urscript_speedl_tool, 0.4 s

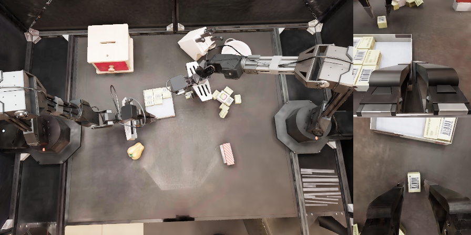R 52 887 294, -30 95 -12, -36 0 93, 28. L -88 890 196, 90 42 13, 15 -1 -99, 1. Camera 917, 0 98 22, 100 0 0

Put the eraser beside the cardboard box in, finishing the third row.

speedl(in_tool([-0.003, -0.001, 0.016, 0.02, -0.01, 0.01]), a=5) # right
rq_move(136) # right
speedl(in_tool([0.000, 0.000, 0.000, 0.00, 0.00, 0.00]), a=5) # left
rq_move(255) # left
